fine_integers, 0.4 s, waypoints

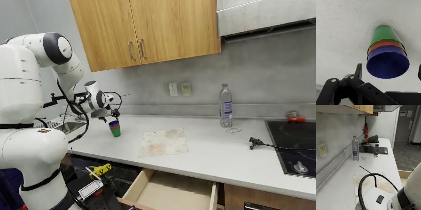R 391 520 135, 25 33 -91, -80 60 -1, 87. Camera 125 -570 542, 50 81 -31, 81 -57 -17
39120,52025,13534,-12261,24568,2590,8690

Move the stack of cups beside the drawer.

40711,54106,6953,-12152,24349,2740,8749
